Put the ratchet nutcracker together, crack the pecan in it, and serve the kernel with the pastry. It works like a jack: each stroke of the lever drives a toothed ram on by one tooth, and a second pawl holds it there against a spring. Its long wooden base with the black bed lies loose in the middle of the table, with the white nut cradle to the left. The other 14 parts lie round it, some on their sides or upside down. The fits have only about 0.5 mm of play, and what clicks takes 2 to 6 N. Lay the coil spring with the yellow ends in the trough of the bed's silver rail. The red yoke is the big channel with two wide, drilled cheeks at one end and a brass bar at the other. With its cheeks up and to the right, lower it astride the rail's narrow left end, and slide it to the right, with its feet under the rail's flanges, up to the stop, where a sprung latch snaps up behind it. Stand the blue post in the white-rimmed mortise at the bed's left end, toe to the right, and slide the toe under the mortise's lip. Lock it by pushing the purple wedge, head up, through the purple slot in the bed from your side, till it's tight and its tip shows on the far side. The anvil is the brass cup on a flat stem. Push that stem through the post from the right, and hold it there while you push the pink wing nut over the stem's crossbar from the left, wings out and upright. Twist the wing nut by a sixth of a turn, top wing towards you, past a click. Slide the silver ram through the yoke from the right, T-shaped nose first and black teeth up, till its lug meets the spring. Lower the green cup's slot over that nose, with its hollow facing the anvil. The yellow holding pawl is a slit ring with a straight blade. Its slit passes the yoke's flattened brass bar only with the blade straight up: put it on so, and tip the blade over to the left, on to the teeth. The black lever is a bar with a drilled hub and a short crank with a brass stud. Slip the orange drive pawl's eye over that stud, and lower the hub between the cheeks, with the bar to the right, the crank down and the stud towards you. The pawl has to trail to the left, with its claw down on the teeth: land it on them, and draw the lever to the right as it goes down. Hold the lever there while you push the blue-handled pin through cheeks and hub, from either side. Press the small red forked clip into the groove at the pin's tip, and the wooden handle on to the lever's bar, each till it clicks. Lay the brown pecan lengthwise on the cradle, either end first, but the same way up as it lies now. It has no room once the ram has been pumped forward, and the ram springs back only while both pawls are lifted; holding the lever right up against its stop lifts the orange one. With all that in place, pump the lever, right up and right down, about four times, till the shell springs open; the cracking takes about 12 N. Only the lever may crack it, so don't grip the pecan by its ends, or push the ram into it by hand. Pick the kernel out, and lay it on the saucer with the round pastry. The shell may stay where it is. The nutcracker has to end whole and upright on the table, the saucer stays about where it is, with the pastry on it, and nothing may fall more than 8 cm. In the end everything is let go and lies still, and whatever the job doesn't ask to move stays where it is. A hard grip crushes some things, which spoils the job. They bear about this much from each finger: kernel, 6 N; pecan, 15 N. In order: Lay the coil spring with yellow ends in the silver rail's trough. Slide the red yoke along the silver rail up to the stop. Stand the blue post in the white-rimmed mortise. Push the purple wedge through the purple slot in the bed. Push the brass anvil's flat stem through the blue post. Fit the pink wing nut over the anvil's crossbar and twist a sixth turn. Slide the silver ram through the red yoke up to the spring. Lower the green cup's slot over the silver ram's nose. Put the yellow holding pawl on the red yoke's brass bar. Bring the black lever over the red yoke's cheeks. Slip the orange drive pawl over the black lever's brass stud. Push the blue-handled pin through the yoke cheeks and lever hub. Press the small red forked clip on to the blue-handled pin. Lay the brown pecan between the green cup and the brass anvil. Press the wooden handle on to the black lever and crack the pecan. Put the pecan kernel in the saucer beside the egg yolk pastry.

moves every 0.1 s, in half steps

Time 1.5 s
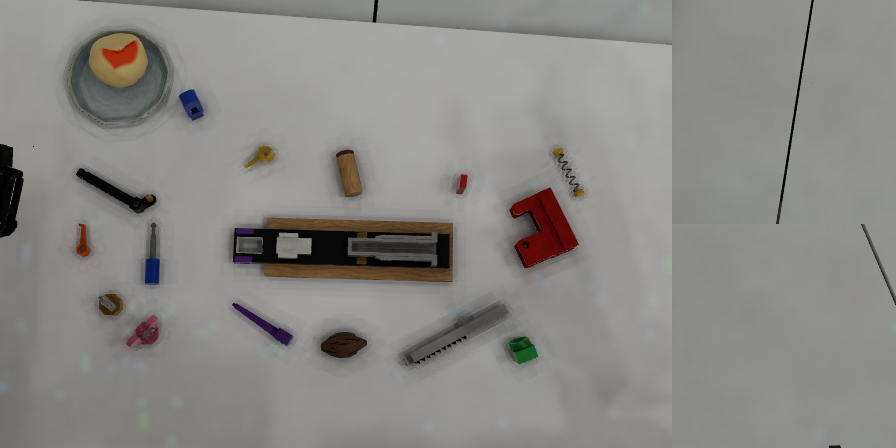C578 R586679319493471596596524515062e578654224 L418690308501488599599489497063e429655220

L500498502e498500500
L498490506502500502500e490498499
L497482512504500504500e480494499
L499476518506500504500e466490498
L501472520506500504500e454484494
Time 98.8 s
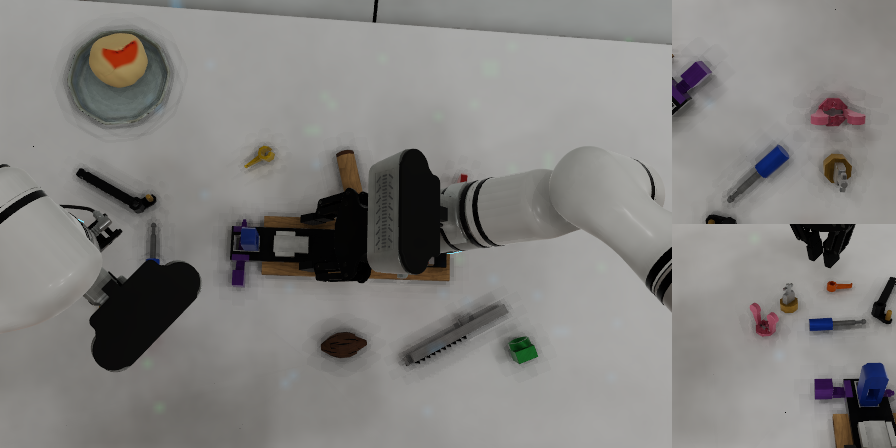C578 R494722292430571501502500600041e578640250 L438716288481597518429499429017e414641242

Re502492506
hold
hold
hold
hold
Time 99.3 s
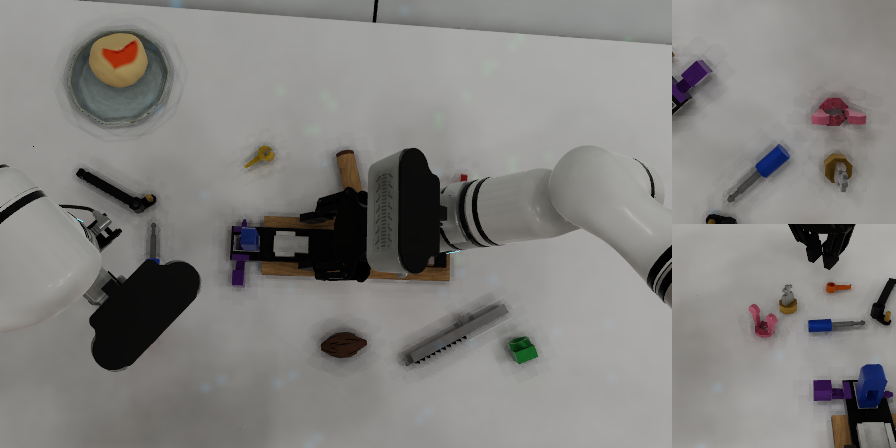C578 R494722292430571502502500600041e578639251 L438716288481597518429500429017e414641242

L509510476
L516518457
L519522449
L512518461
L509512472
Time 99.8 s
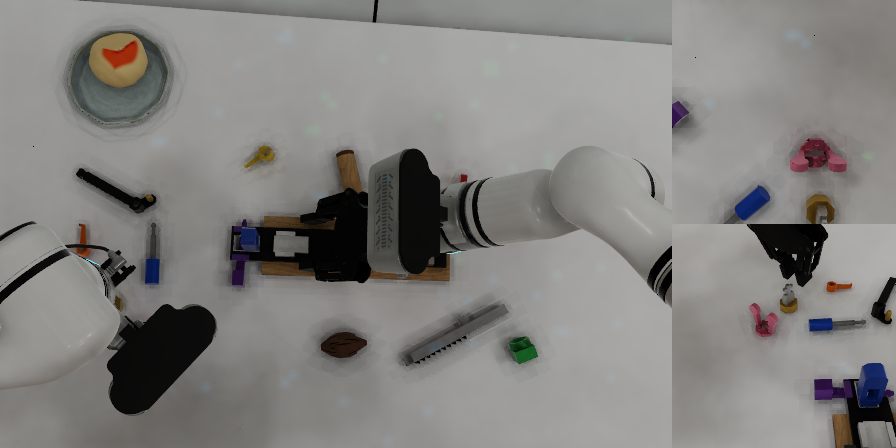C578 R494722292430571502502500600041e578639251 L441720280481597518430500429017e414644236

L505514486
L502518492
L500520496
L500518496
L502512496
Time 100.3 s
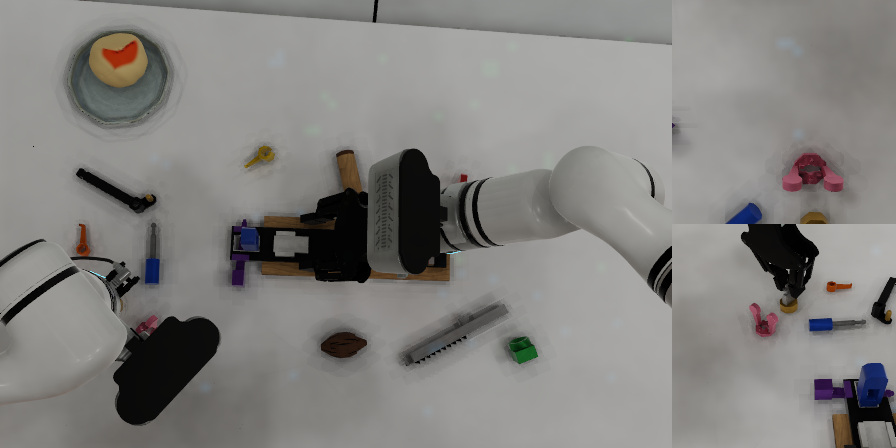C578 R494722292430571502502500600041e578639251 L441724278481597518430500429017e414645234

L502510498
L500512502
L500512502
L500506500
hold
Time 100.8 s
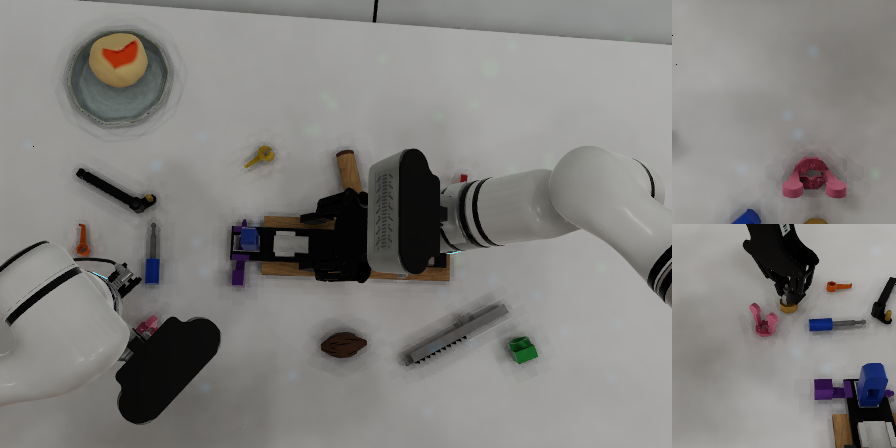C578 R494722292430571502502500600041e578639251 L441726278481597518430500429017e415645234

L502500498500502500492
L502500498500502500492
L502500500500502500490
L500500500500502500492
L500500500500502500494
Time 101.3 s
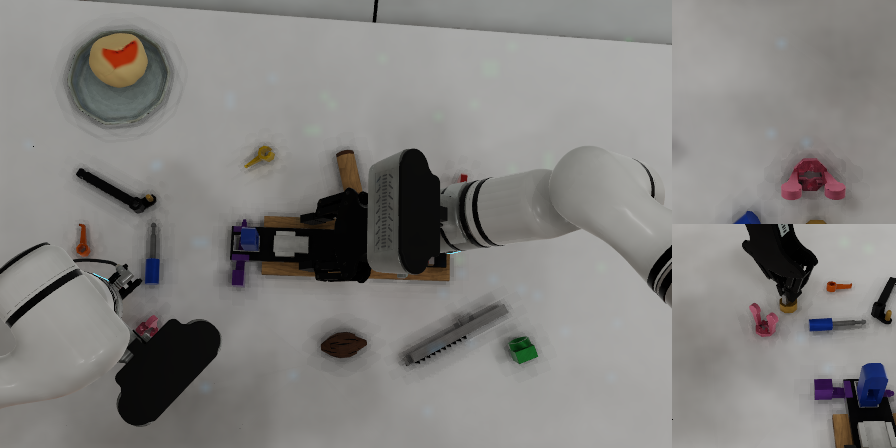C578 R494722292430571502502500600041e579639251 L441726278481597518429500430007e415645234

L500500500500500500495
L500500500500500500495
L500502500
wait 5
R506470498498504502491
R512440495498506506491
R520438499500506506492
R526444499498508504500
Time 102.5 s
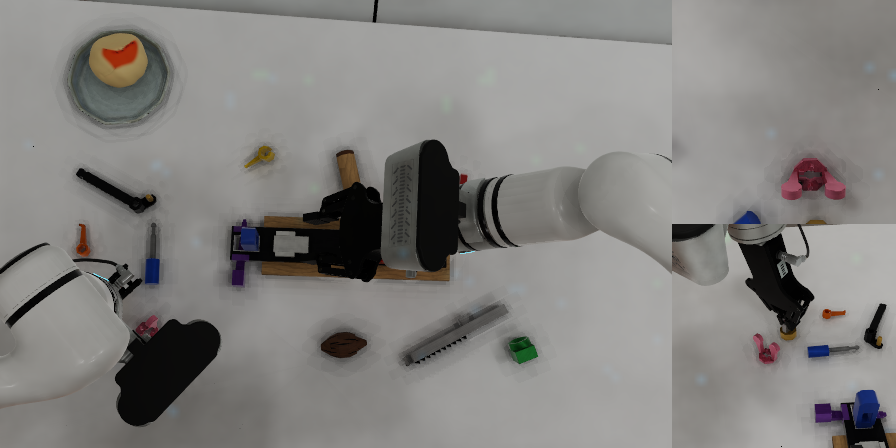C578 R495710291427568503506502600032e587636249 L441726278481597518429500430007e415645234

R520438497498510504500
R520440499498508504500
R524430497498508504500 L502480500500498498494
R524412497496512508500 L506456502
R518442501464538508500e531486482 L524452507499492484494
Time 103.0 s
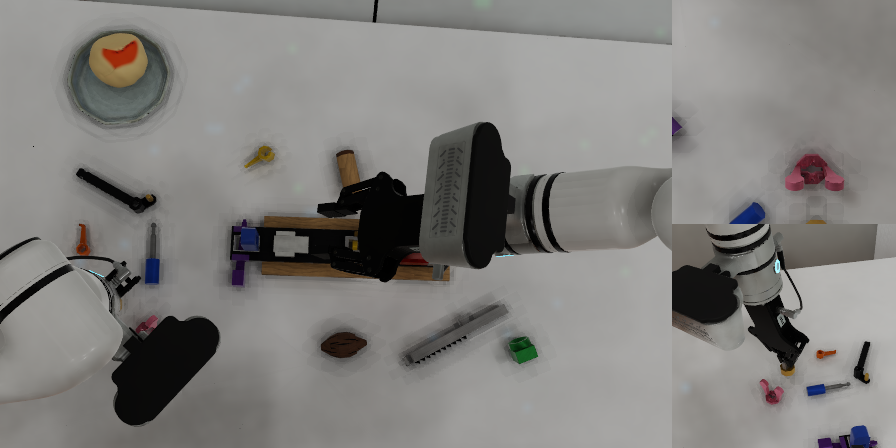C578 R499692290423564507518511598031e599629247 L443721278484597518430502428007e414645234

R512486505428564506500e510500491 L545462512496486470494
R504504498418568506500 L551470511496484466494
R498502496418566510500 L555474509494484466494
R500500500418568510500 L557476509494484466494
R502500502418570508500 L557476511492484466494
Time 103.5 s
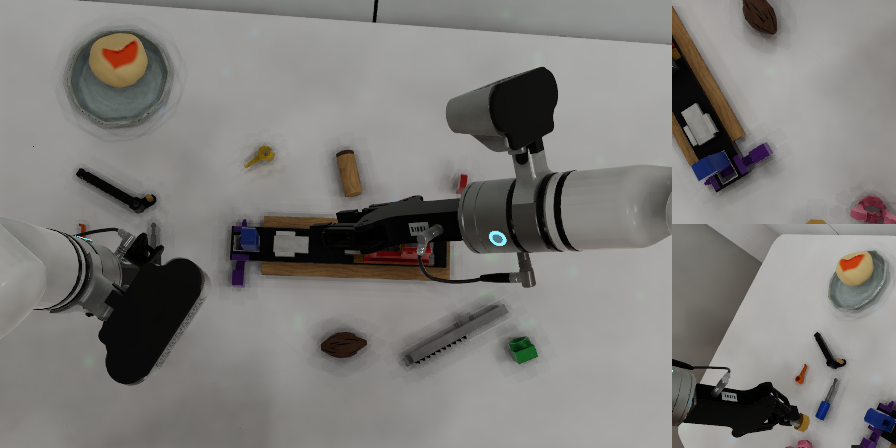C578 R500691290423564508562570536031e600628246 L456713282511598514445518418007e413644234

R500498502420568506500 L557476509490484464494
R500498500420566508500 L559474511490484464494
R500498502420566508500e498504498 L561474511490484466494e518512501
R502500502418568508500e498506498 L561474511488486467494e522512503
R498502498418568508500 L561474509486486465494
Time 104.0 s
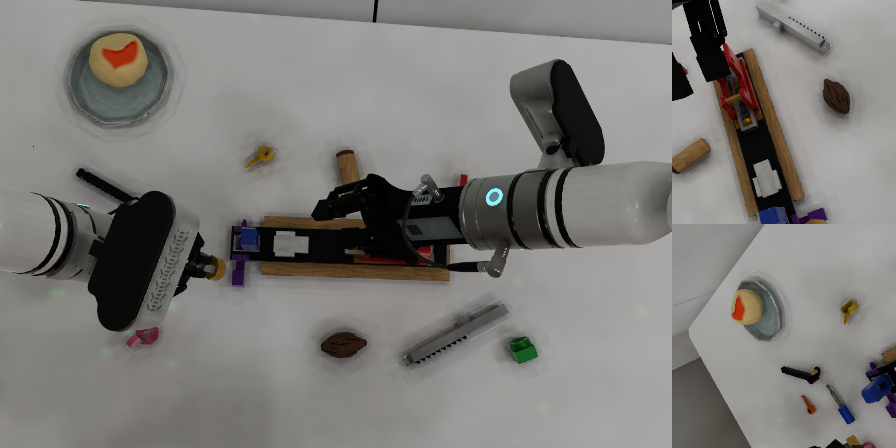C578 R500691290424564508548564440031e601626248 L470707285539592508464523409007e416646234

R498502496418568508500 L561472509486486467494
R500498502420570508500 L561472511486486467494
R500498502420568508500 L563470513486486467494
R500500502454538504500 L536482508491492480494
R510498499488514507500e509514480 L534484506493496482494
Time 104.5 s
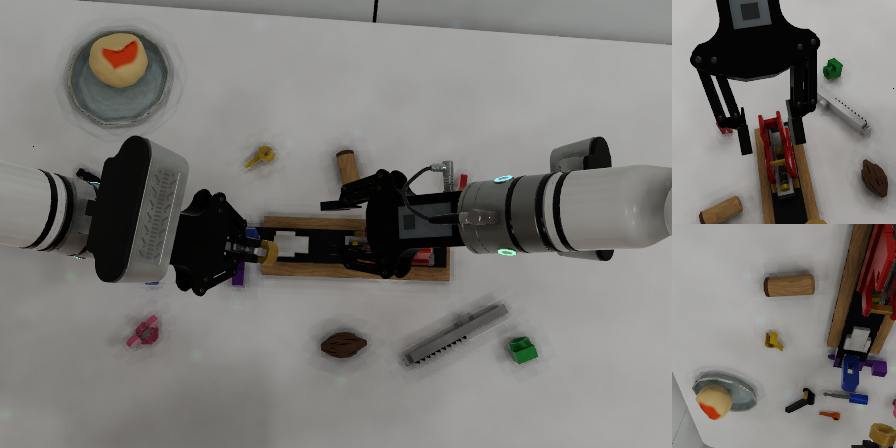C578 R500691290423563508503517402031e602624248 L482701287560580504480520404007e420647236

R518498495496510508500e518524463 L536482508491494478494
R519504489492510508500 L538480508489492479494
R510502493496506506500 L524488505493496488494
R506500496496506506500 L520490503495498490494
R506498496496506506500 L520488505495498488494
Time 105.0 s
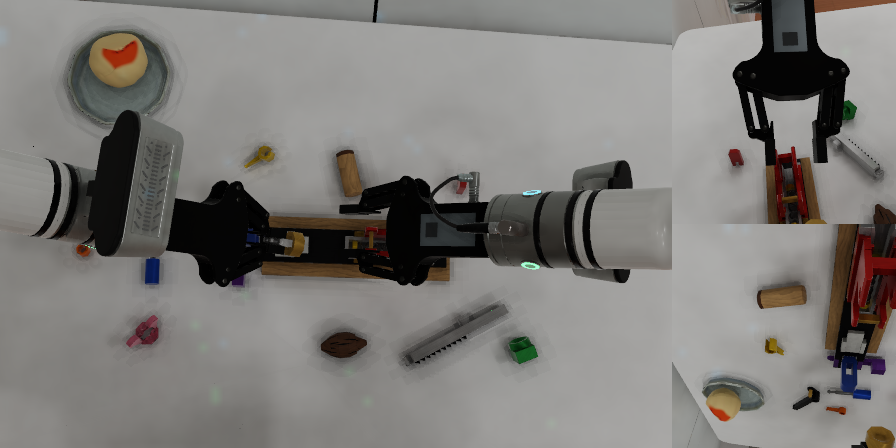C578 R504691289421560511496514401031e605627242 L489698288569572502487515402007e422647238

R506498496496506504500 L520488505495498490494
R506498496498504504500 L518490503496498492494
R508500498498504504500 L516490503495496490494
R508500498496506504500 L516490505495496490494
R508500498496504504500 L516492503496498492494
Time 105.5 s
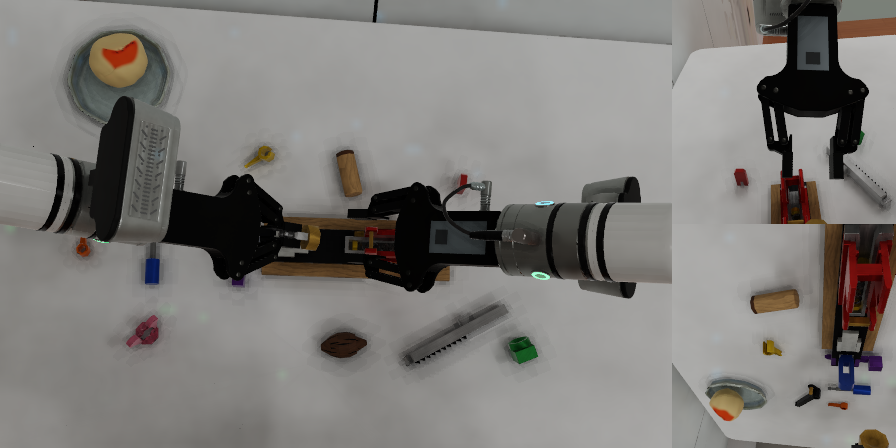C578 R505691288419557513492512401031e606629239 L492697289575567501491511401007e423648239

R506498500 L514492501498500494494
L508494502
L504496502e492496500
Le492496500
hold
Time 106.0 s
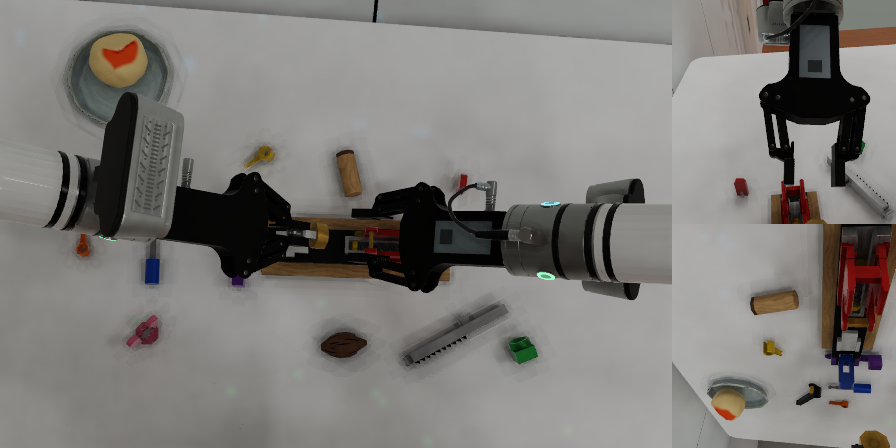C578 R506691288419557513492511401031e606629238 L494696289576565500491511401007e423647239

hold
hold
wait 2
R486508501
R476516503
R476514503
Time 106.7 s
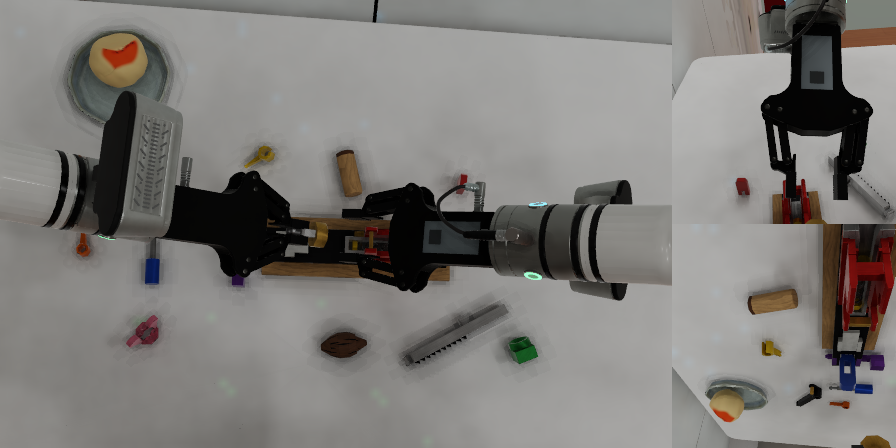C578 R503693289418556513491511401031e605631239 L494696290576565501491511401007e423647239

R480510503
R482510503
R484510501
R486510501
R492506500
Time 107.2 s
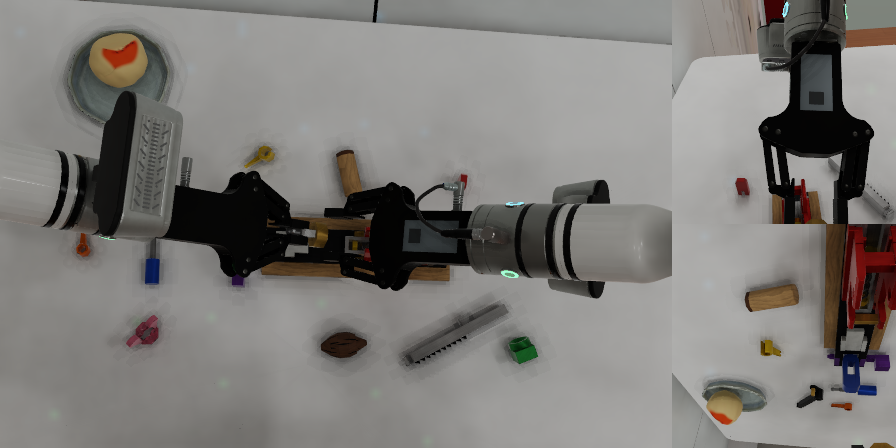C578 R500695289418556513491511401031e602632240 L494696290576565501491511401007e423647239

R490506501
R488508503
R488508501
R494504500
hold
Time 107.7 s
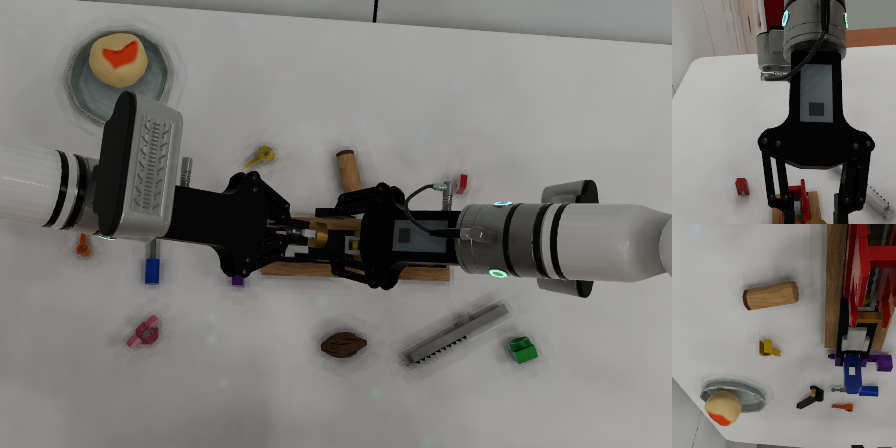C578 R498696289418556513491511401031e600633241 L494696290576565501491511401007e423647239

R500502500500502500491
R500502500500502500491
R500500498500500500482
R500500500500500500484
R500500502500500500486
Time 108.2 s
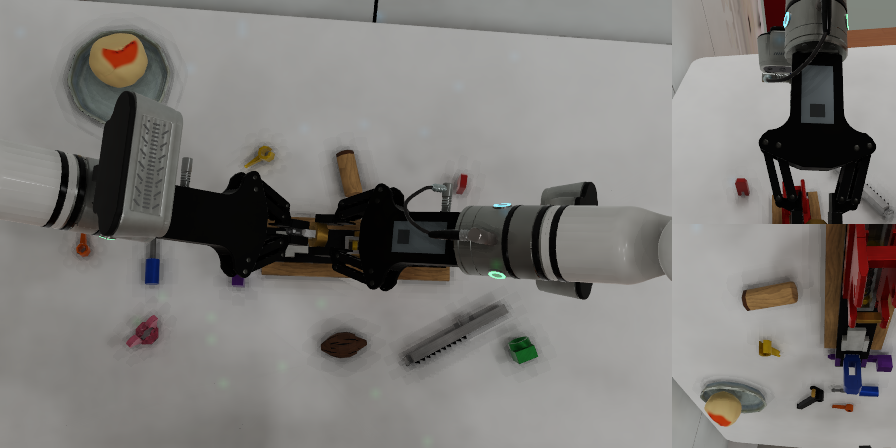C578 R498696289418556513491511401021e600633241 L494696290576565501491511401007e423647239

R500500502500500500491
R500500500500500500491
R502500500502500500491
hold
hold
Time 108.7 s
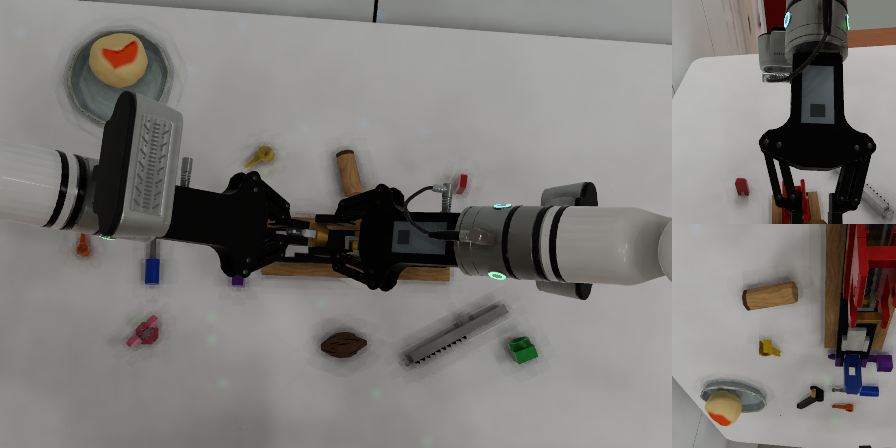C578 R498696289418556514491511401021e600633241 L494696290576565501491511401007e423647239

hold
hold
L500500500500500500514
L500500500500500500506
hold
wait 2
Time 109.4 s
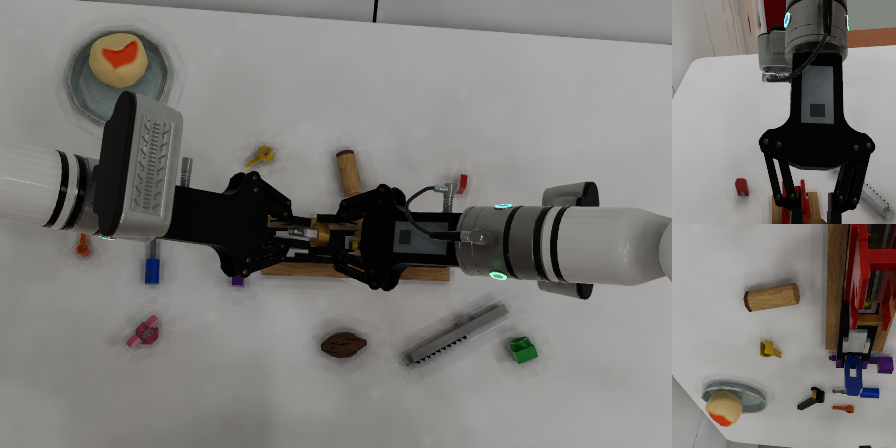C578 R498696289419556514491511401021e600633242 L494696290576565501491511401013e423647239

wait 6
R496524504495500488490 L482486499
R492548506491500474490 L466472500
R491556511494496468490 L448496505497496510514
R491552515496494470490 L438528507495496520514
R490532509499494482490 L456526506497498514510
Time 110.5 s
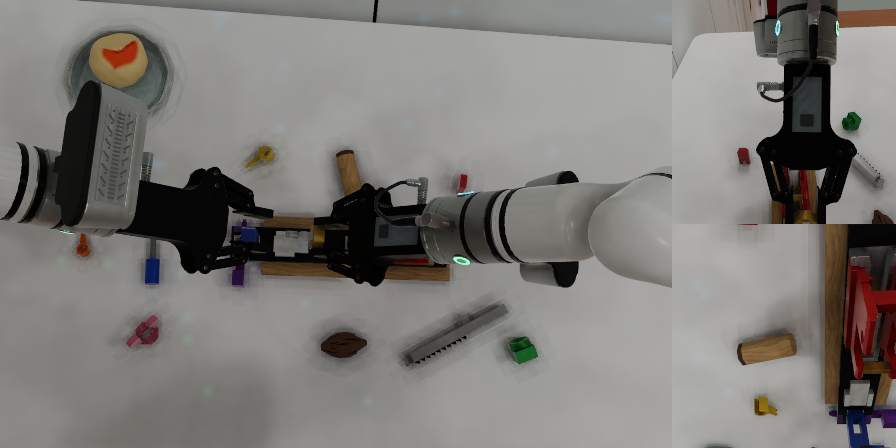C578 R497708291432572509493506400021e593627253 L484696290571571500492508401025e419645240

R490524503497494484490 L470536508497496514500
R494534500495498480490 L474556507495496520500
R490538505495496478490 L468566510493494524500
R490522503497496488490 L484536509497496512500
R490518501498496492490e470506510 L488532509499498510500
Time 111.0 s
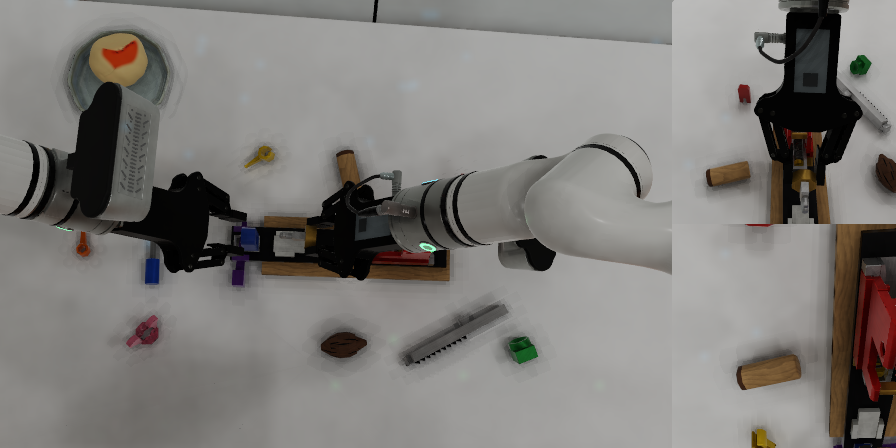C578 R496715292442581505495502400021e584625260 L477708292559580499494503400026e419644242

R494524498497498490490 L486538507497498512500
R492522500497498488490 L484540507497496514500
R492518498497496490490 L488530507499496510500
R494514500500496492490 L490524507498498508500
R494512498498498494490 L492520504498498506500
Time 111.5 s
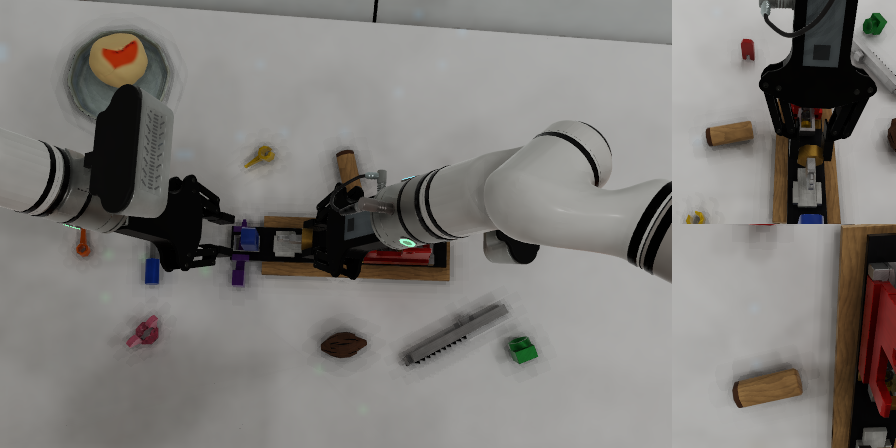C578 R495719293449586503496500400021e577626262 L473716293551586498497500400026e420643244

R496508498 L496514504500498504500
R492508498 L500508502
R488510499
R486510499
R484508501500500498490
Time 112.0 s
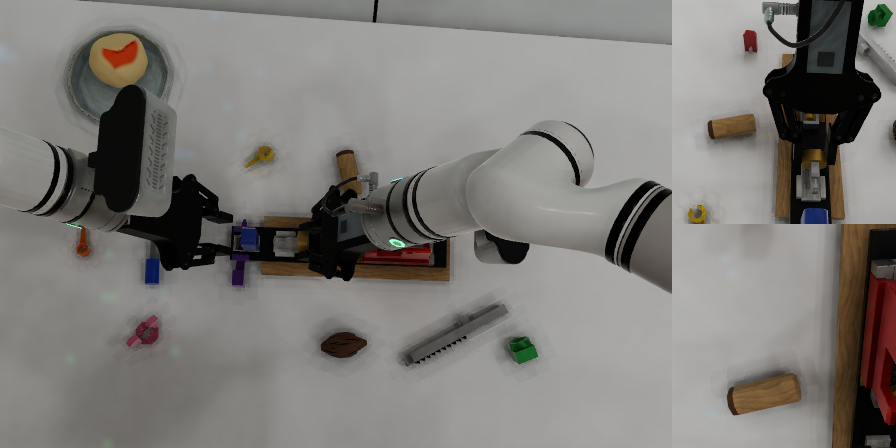C578 R494722292450587502496499400021e574627262 L473717293550586499497500400026e421643244

R486506501
R492502498
hold
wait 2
L506510500
L512518499
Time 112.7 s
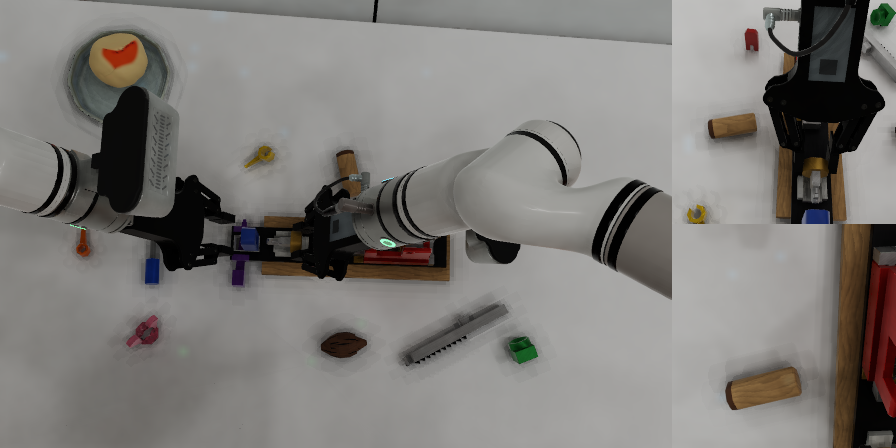C578 R492722292450587502496500400021e572627262 L473718293550587499498500400026e421644244

L514518499
L512514499
L508512500
L506508500
L506508502
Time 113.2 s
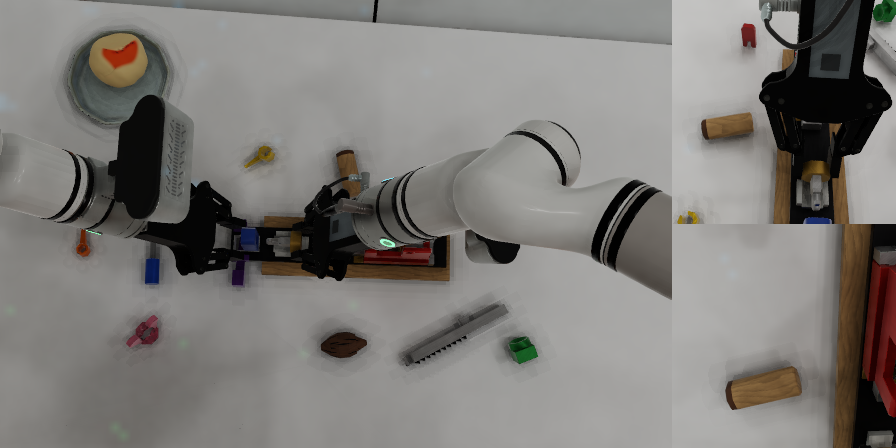C578 R492722292450587502496500400021e572627262 L475722293550586499498500400026e423645244

L508510502
L508512502
L506506502
hold
hold
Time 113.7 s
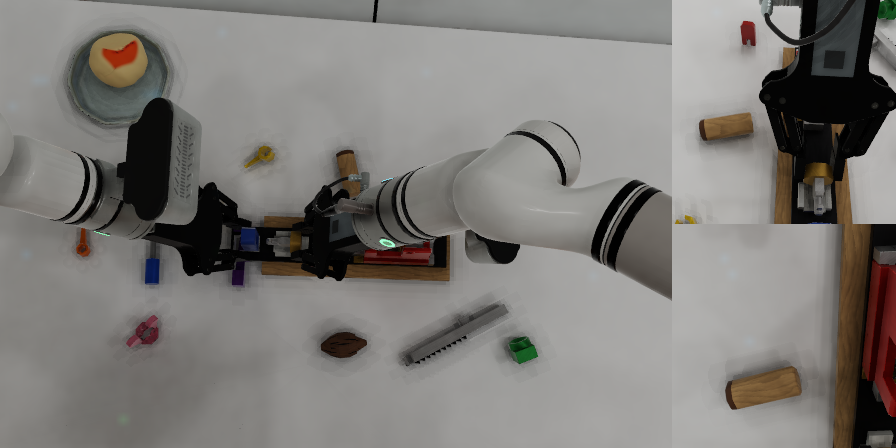C578 R492722292450587502496500400021e572627262 L477724293550586499498500400026e424645245

L500500500500502500491
L500500500500502500491
L500498500500500500484
L500498500500500500487
L500500500500500500488
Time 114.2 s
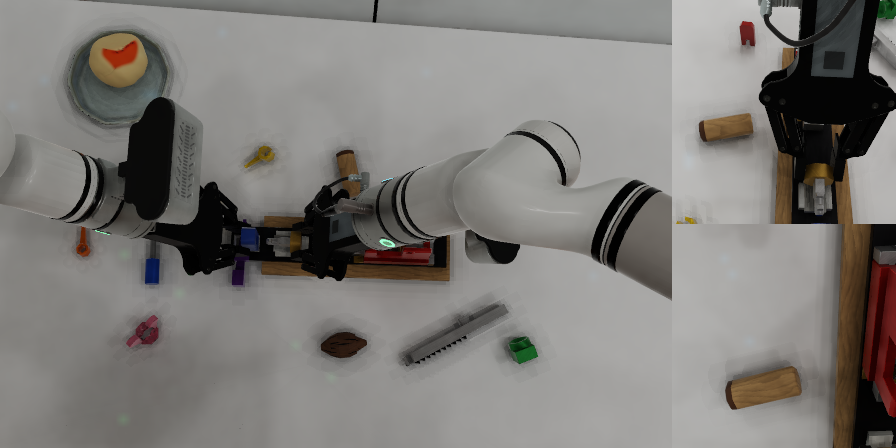C578 R492722292450587502496500400021e572627262 L477724293550587499497500400018e424645245

L500500500500500500492
L500500500500500500492
L500500500500500500492
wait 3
R496502500
R492502500
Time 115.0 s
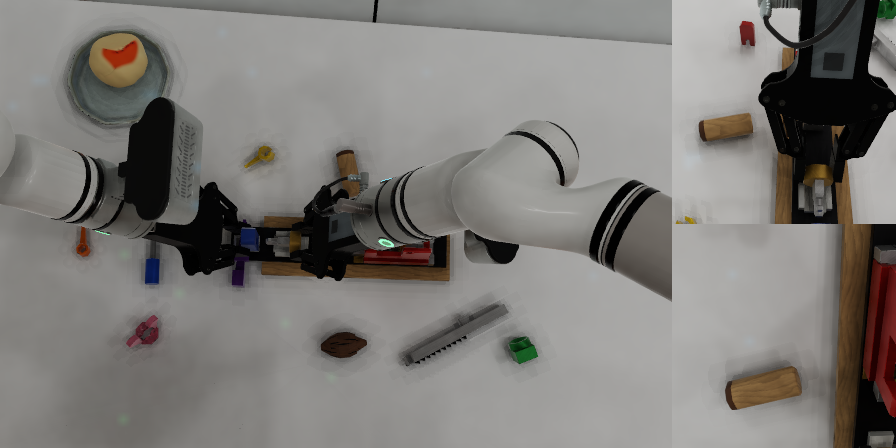C578 R492723292450587502496500400021e571627262 L477724293550587499497500400018e424645245

R490502501
R490500501
R490500501
R490498501
R490498501
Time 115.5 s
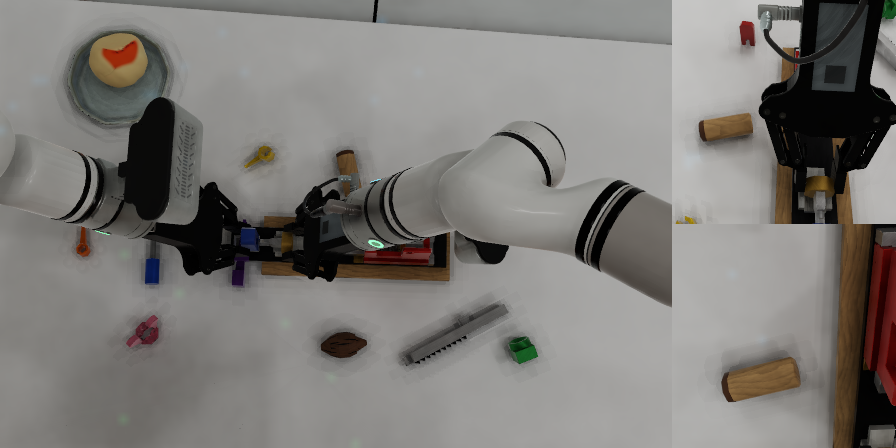C578 R490723292451587502496500400021e569627263 L477724293550587499497500400018e424645245

R490498503
R492498502
R494496500
R496496500
R496496500
R496496500
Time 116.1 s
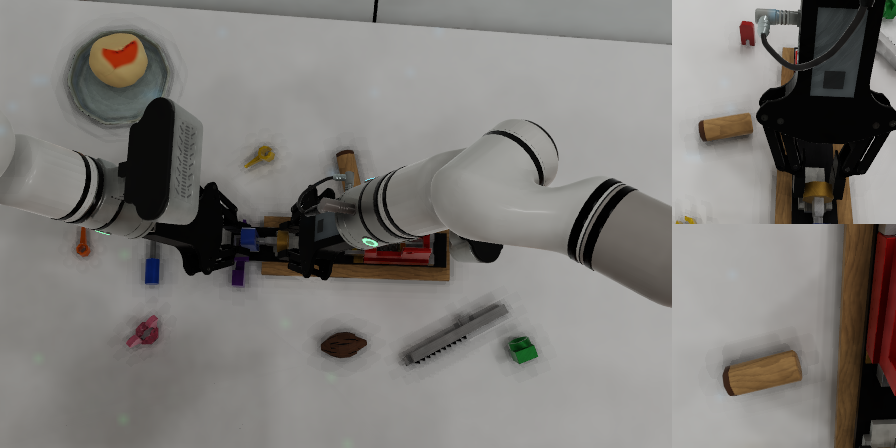C578 R489723293451587502496500400021e568627263 L477724293550587499497500400018e424645245

R496496500
R494496500
R492496500
R490498501
R488498501
R488498501
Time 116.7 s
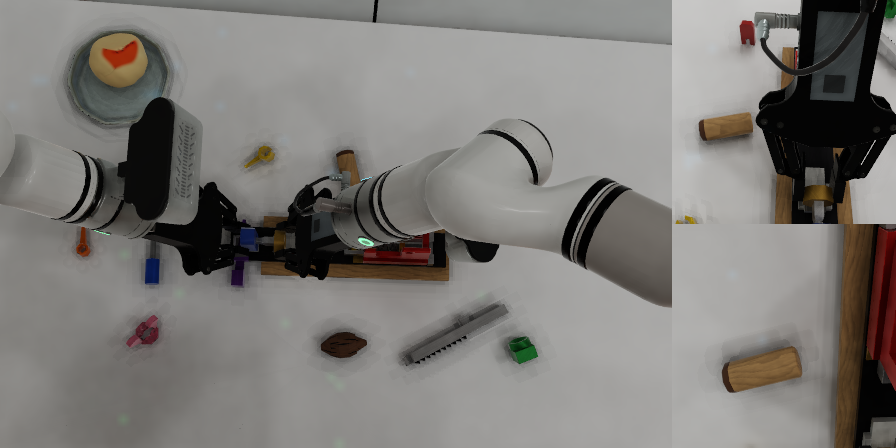C578 R488723293451587502496500400021e567627263 L477724293550587499497500400018e424645245

R490500501
R492500500
R496500500
hold
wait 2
R492500500
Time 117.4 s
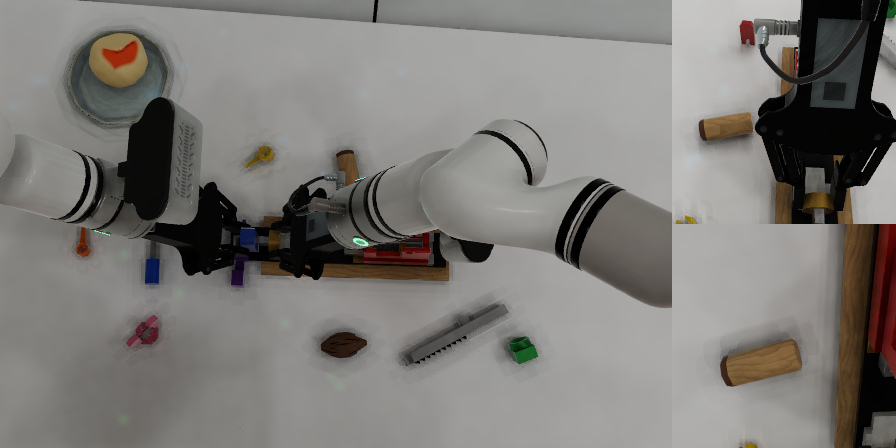C578 R486723293451587502496500400021e566627263 L477724293550587499497500400018e424645245

R486500501
R486500501
R488500501
R488500501
R488500501500498502490
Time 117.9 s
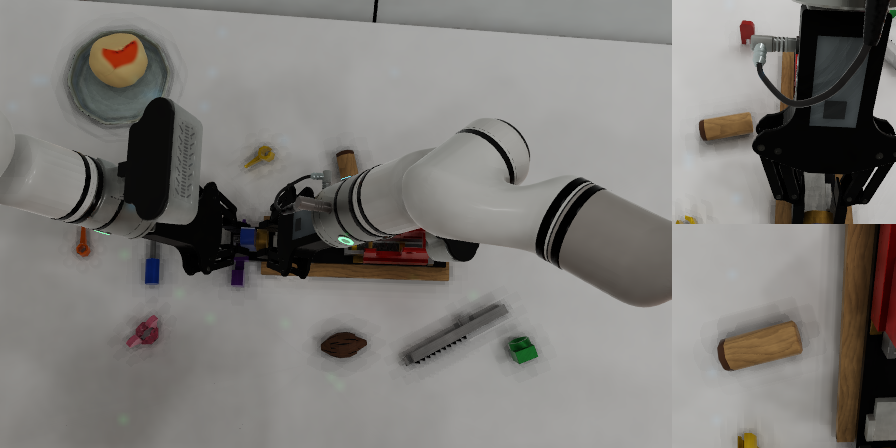C578 R483723293450587502496500400021e563627263 L477724293550587499497500400018e424645245

R494500500
R496498500
R496498500
R496498500
R496498500
R496500500
R496500500
R496498500
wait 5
R498500500
R500500500
hold
hold
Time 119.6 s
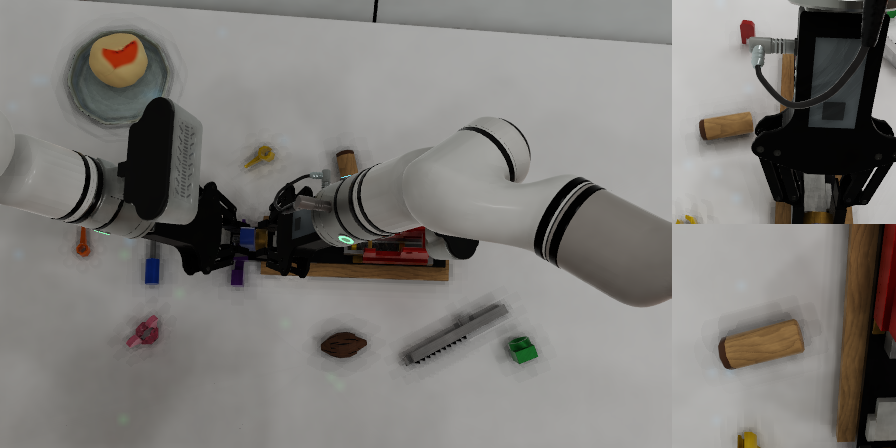C578 R483723293450587501497500400021e563628263 L476724293550587499497500400018e424645245

hold
hold
L500500500500500498514
L500500500500500498514
L500500500500500500511
L494502500
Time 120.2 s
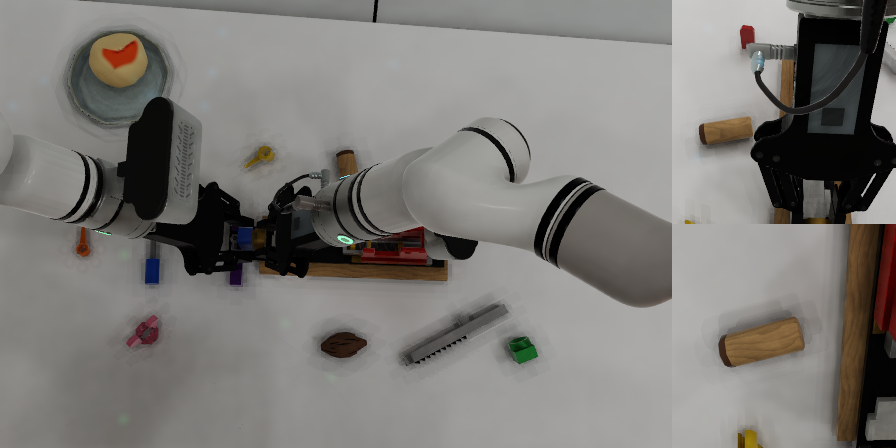C578 R483723293450586502497500400021e563628263 L477723293551586499497500400030e424645245

L496502500
L496502500
hold
hold
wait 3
L492486500
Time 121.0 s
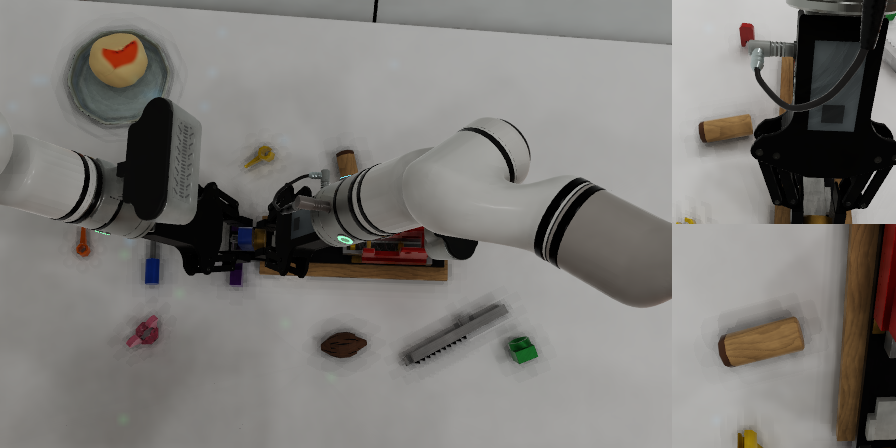C578 R483723293450586501497500400021e563628263 L477723293551586498497500400030e424645244

L484474501
L469464490504488498491
L459460474506478496491
L450478459506470494487
L450492457508466492492
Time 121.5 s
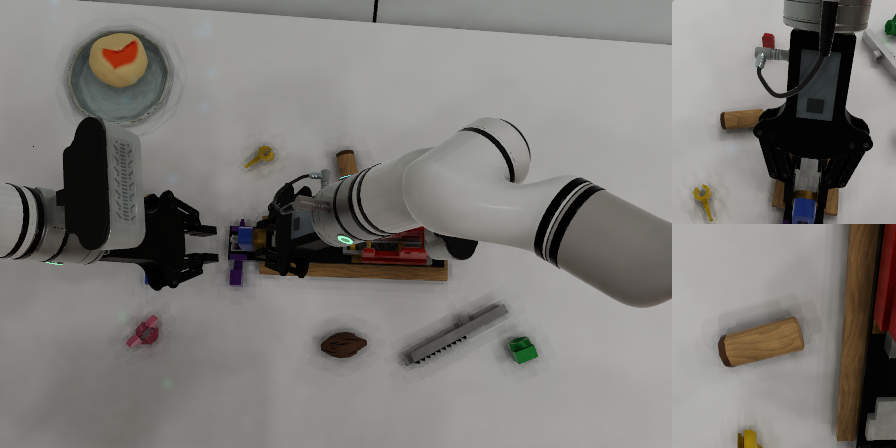C578 R483723293450586501497500400021e563628263 L468715289553584511512506401018e418648229

L454500454507466490495
L458500456507466486500
L458502458509466483500
L458502458509464483500
L460502458507466482500
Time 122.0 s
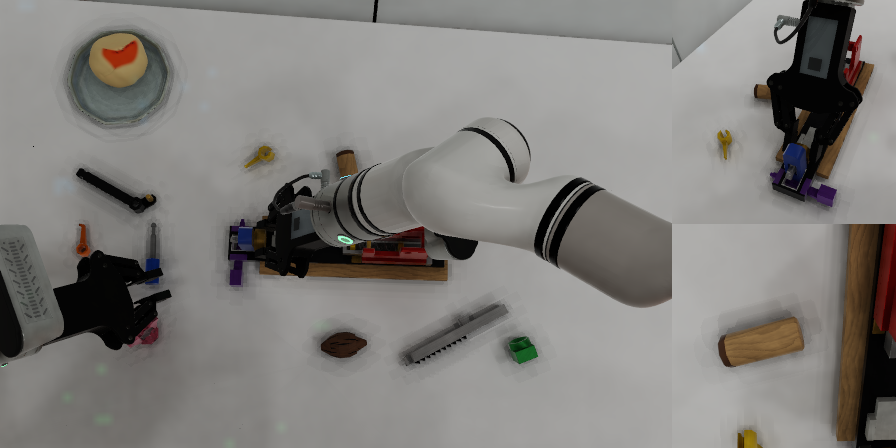C578 R483723293450586501497500400021e563628263 L457714280556575534540511409016e420650202

L460500460507468480500
L458502460507468478500
L460502460507468478500e515482439
L460506462507470476500e508482454
L458508466505474478500
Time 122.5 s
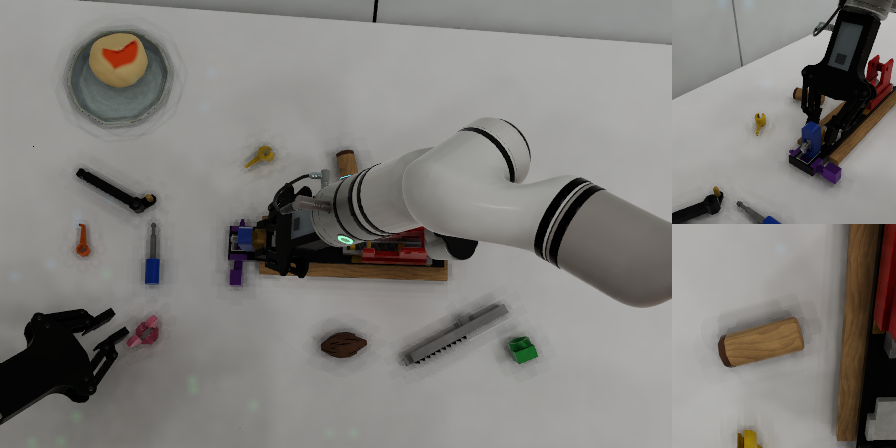C578 R483723293450586501497500400021e563628263 L446715270558561554563508423016e425647187

L473506475503482484500
L485508483503488488500
L487514487503490490500
L489514491501492490500
L494510494502494492500
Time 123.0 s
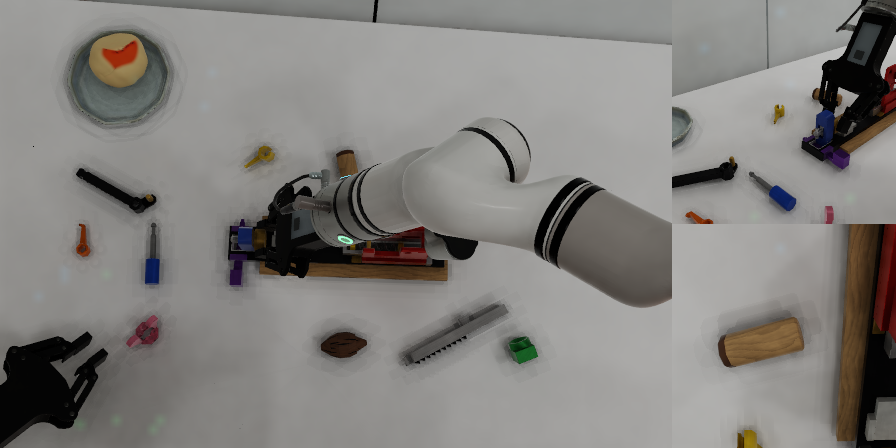C578 R483723293450586501497500400021e563628263 L442718266558554561571503430016e425647187

L494508494502496494500
L494508494502496494500e484496505
L494506496502496494500e484496507
L488508497502494496500
L492506498
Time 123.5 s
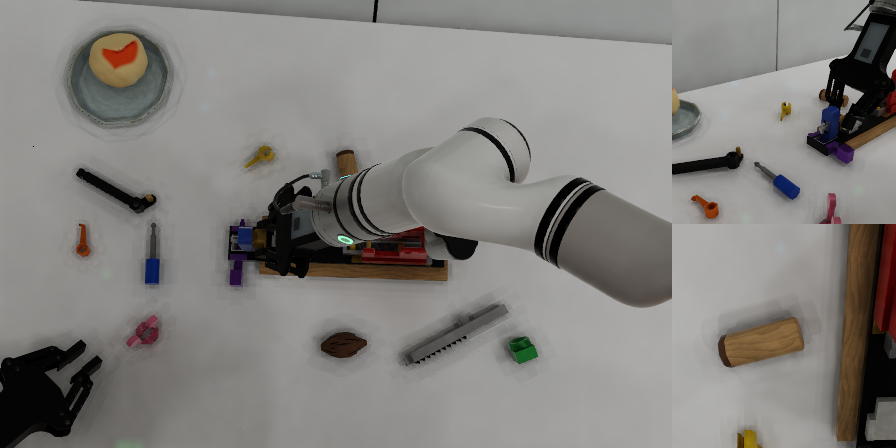C578 R483723293450586501497500400021e563628263 L440721264558551564574501433016e423647189

hold
hold
hold
hold
L522506505
L539510510
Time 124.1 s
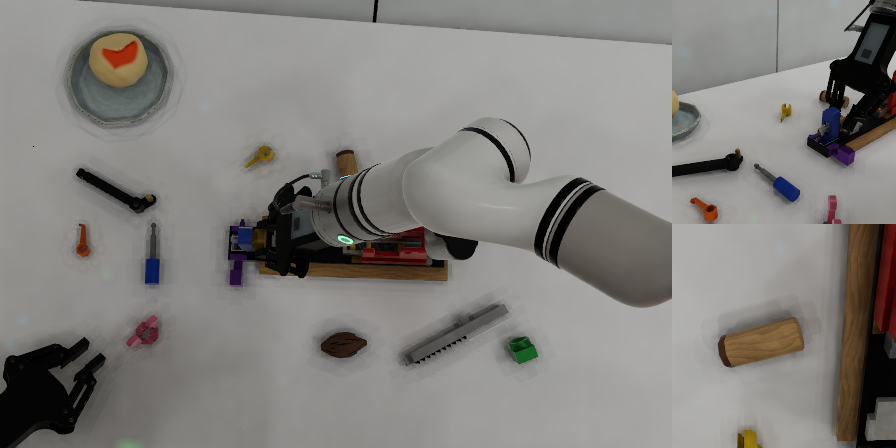C578 R483723293450586501497500400022e563628263 L442721265558550564574501432016e423648189

L545514510
L534512508
L524510505
L516510507
L513510509
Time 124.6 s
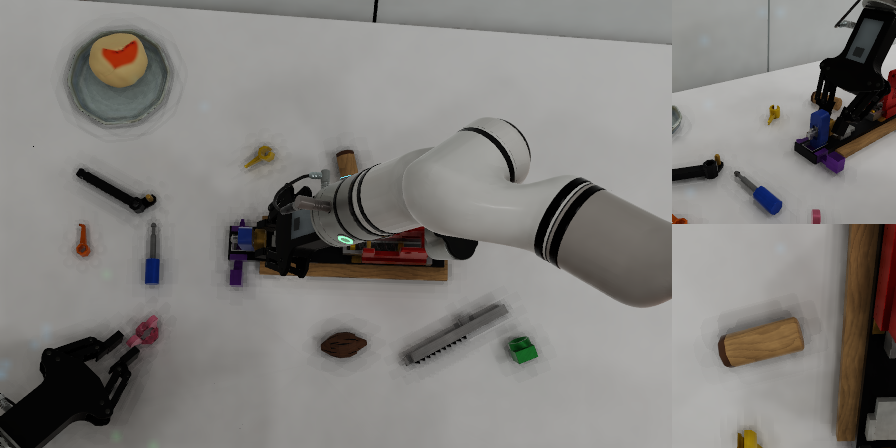C578 R483723293450586501497500400022e563628263 L449724267558550564574501433016e428649189

L513508511e492498504
L511508509e490498503
L498506506
L502508506
L508508508
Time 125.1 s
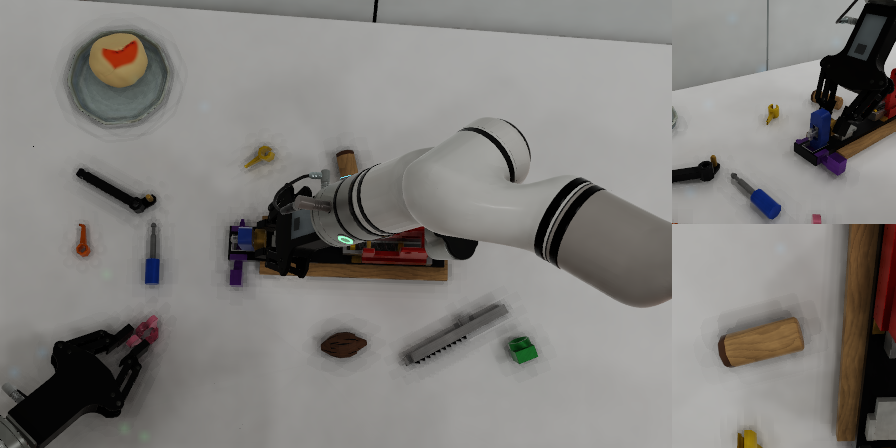C578 R483723293450586501497500400022e563628263 L451725269558550564574501433016e427649190

L508506508
L504504504
Le490498501
L500502500500500500493e492496500
L494502500500498500493
